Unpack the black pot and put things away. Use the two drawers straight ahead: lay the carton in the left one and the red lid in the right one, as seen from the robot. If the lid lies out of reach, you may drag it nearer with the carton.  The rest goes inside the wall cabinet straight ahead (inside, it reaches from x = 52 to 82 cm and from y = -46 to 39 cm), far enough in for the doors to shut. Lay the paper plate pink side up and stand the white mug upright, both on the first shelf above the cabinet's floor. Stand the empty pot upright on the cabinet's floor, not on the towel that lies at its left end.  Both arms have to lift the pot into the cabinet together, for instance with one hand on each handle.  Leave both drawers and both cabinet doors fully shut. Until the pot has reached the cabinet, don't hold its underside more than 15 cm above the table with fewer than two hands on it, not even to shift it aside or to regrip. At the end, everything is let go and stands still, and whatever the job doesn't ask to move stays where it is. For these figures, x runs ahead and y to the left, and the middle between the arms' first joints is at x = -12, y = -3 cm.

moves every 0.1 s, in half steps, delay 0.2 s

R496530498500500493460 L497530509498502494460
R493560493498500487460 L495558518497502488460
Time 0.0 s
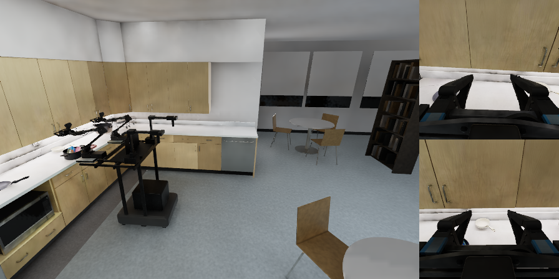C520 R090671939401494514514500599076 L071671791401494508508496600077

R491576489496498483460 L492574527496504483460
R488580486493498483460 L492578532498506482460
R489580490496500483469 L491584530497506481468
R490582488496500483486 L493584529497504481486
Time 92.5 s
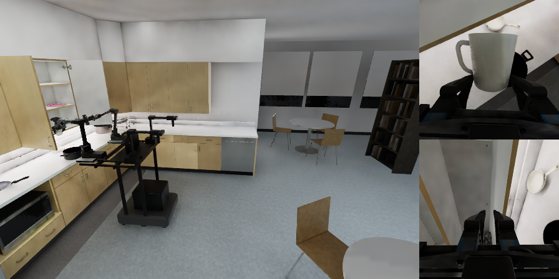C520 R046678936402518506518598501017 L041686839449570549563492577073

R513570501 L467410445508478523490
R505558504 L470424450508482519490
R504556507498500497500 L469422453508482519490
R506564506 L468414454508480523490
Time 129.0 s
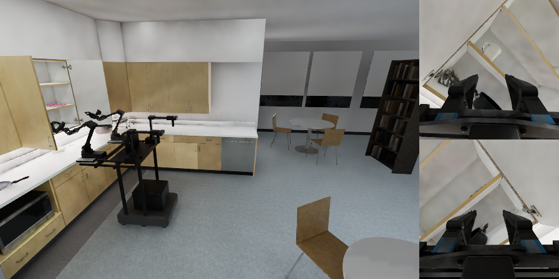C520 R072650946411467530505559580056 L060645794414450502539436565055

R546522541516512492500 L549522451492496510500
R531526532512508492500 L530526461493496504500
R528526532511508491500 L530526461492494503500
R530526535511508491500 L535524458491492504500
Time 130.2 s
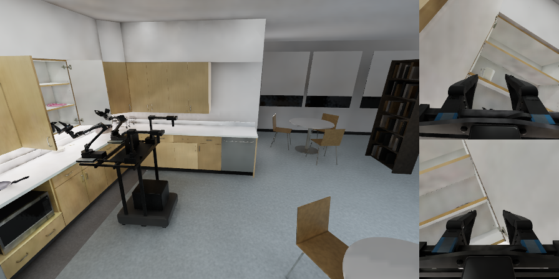C520 R098645962417457536521536591056 L090639775428430503539463584055

R531524547506510491500 L518518450495474492500
R535520549506506494500 L519518452493472490500
R534520552504508495500 L516518451497474492500
R539518556504508495500 L516516451499474491500
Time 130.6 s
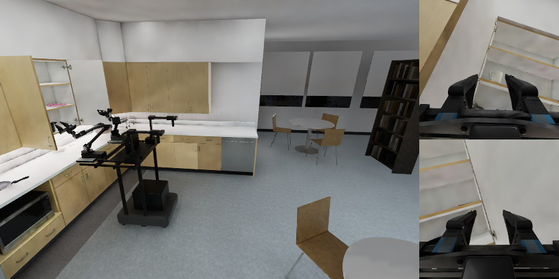C520 R107643968419454536527526593056 L096639770428431499524474594055

R543516558503506498500 L514514455501476490500
R548512562502510499500 L516514451502474492500
R553504563504510502500 L515512450502474492500
R557498565507508503500 L513510451502476492500
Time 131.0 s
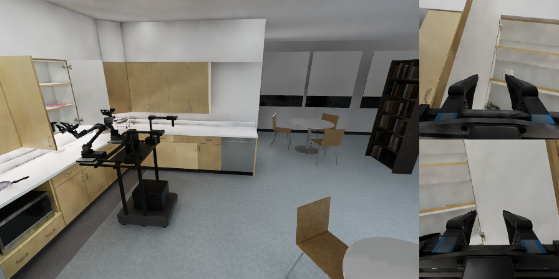C520 R115643974421452538534516592056 L100639767426433493507482598055

R568496570508510504500 L514508448502474492500
R570496574508510504500 L513506446502474492500
R568494575511508505500 L511504445501472490500
R568494578509508506500 L513504444500472493500
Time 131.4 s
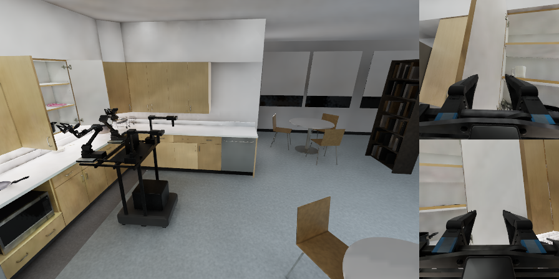C520 R125641982423449539541508591056 L103640763424437484490488599055

R556498585506502506500 L515502435500472493500
R543502594503498505500 L516500430500474493500
R534504600501494504500 L518500421500474493500
R520506599496490505500 L509502405504486495500
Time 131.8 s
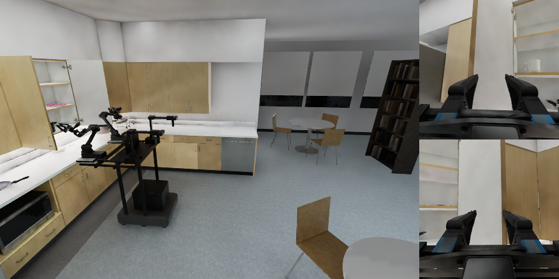C520 R135639993425445537544499590056 L104639758424440477473497596055

R507510598493488504500 L503502392509498499500
R497512593493486504500 L497504387513506501500
R495514575493486504500 L496508407513508501500
R495514565493488504500 L496510417512510504500
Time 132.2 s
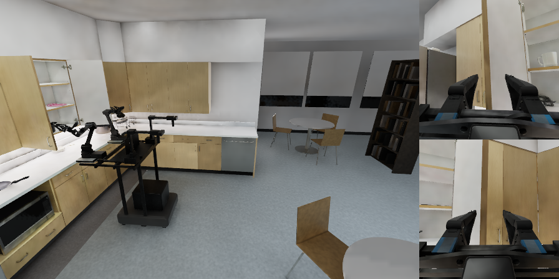C520 R137638999423445532540497592056 L105637747423443473464504593055

R497514562493490504500 L494510425512510504500
R495512558493490504500 L493512428512510504500
R495514551492490503500 L494512437512510504500
R497514543491492504500 L496514443511508502500
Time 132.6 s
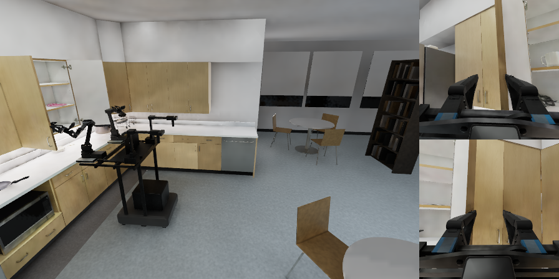C520 R136638999421445527535496594056 L103637737421443476469503595055

R498514537492492505500 L496514450511506502500
R500516536492494505500 L498514453511506502500
R499516534492494505500 L498514456512506504500
R500514533492494505500 L499516458512504504500
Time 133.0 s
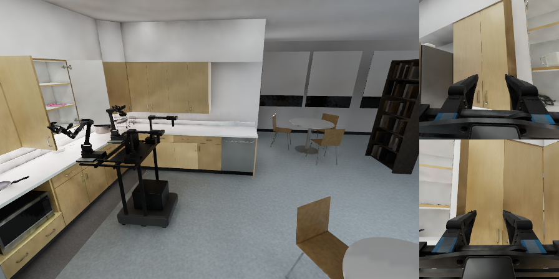C520 R135638999420445525532496595056 L102637732420444479472503596055

R500516533491494504500 L499514458509504503500
R500516529491494504500 L501514461509504503500
R501516523491496504500 L501514466511502502500
R500514519492496505500 L502514470511502502500
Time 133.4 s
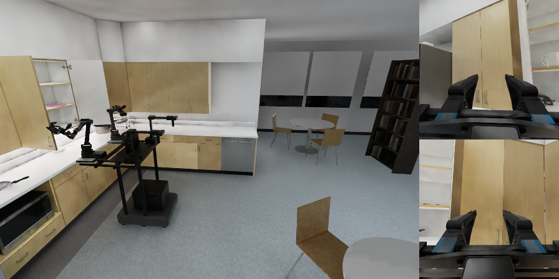C520 R134638999420445523530496595056 L102637729420444480474503597055

R502516518492498505500 L503516472512500504500
R502516518492498505500 L502514474511500505500
R502514518492498505500 L504516473511502505500
R502512513495498503500 L503514479509502503500
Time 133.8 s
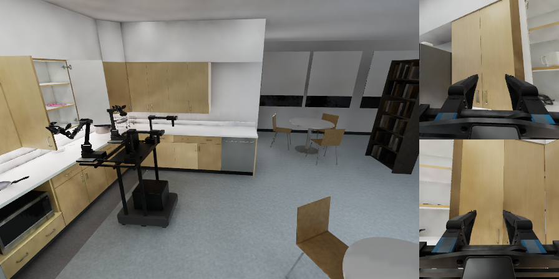C520 R134638999420445523530497595056 L101637728420444480474503597055

R501508509 L501510487506500501500
R501502504 L501504494
hold
hold
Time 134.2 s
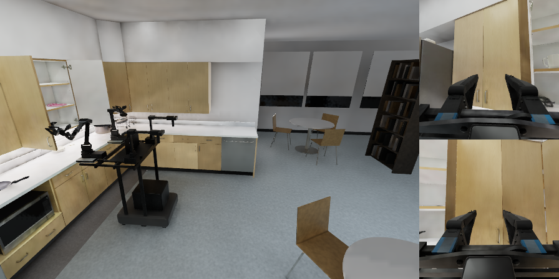C520 R134640999420445524529500596056 L102638725420444479475499597055

hold
hold
R471498493499490498484 L472498509502510499485
R441496484498480497484 L447496518501520497485
R418494477498472494491 L427492524501526494491
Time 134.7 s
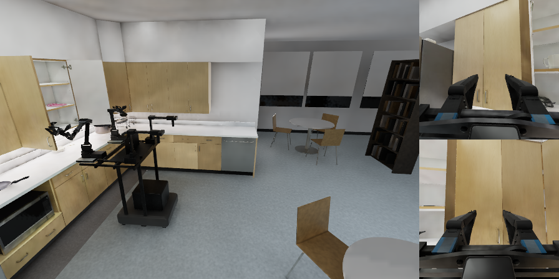C520 R134640999420445524528500596053 L101638725420444479475498597053

R437498484498480494500 L444492520499520496500
R463500462500486493500 L464494536498516494500
R479502439500488493500 L476496554497516492500
R484502417499488491500 L478496569496518491500
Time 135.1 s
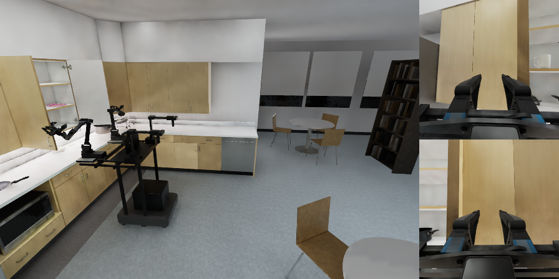C520 R122639999416447513515500599041 L091638729417446488488497599042

R488502438500492493500 L482498557498514494500
R492502429500492493500 L491504566498514494500
R498506420500492493500 L498510573499514491500
R502506408500492493500 L504510583499514491500
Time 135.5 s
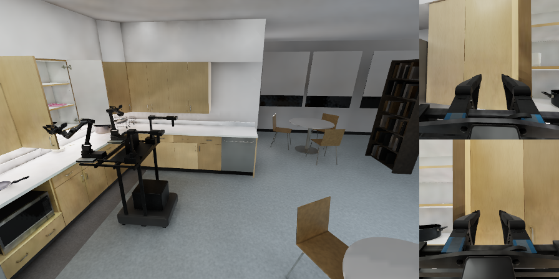C520 R121639999414450509510500600041 L089637737414449495495498600041

R500506428500494493500 L504508564500510493500
R499508429500496493500 L501510564500510493500
R498512427497496492500 L501512567502510492500
R498512417497498492500 L500512577501512490500
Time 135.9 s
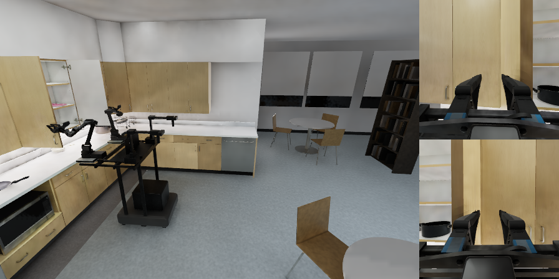C520 R120639999412453504505499600041 L089638749412452501502499600041

R498512435498498494500 L499510560500510493500
R492514433498498494500 L496512560500508493500
R491516432496498493500 L493512567500508493500
R489516421496498493500 L493514577501510490500
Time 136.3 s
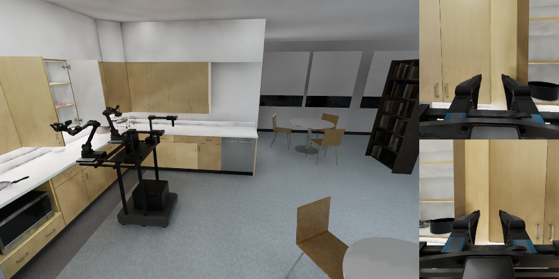C520 R119639987410457502503499600041 L090639760410456507508499600041

R492514441497498495500 L494512559500510493500
R489516443497498495500 L493512555500510493500
R483518437496498493500 L490512557502508492500
R479518428496498493500 L486512566501510490500
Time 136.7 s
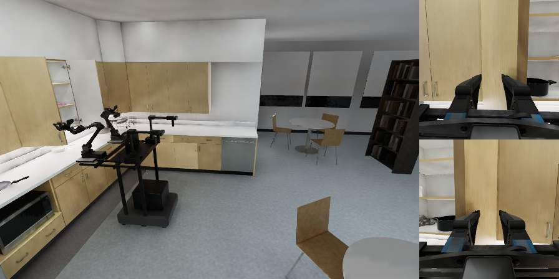C520 R118640974409460500501498600040 L089640772409460512513500599041

R481516446496496493500 L489512553500508493500
R477518443496496493500 L491508542501508494500
R474518443494498494500 L490506533501506497500
R469520432495496492500 L489506534499506496500
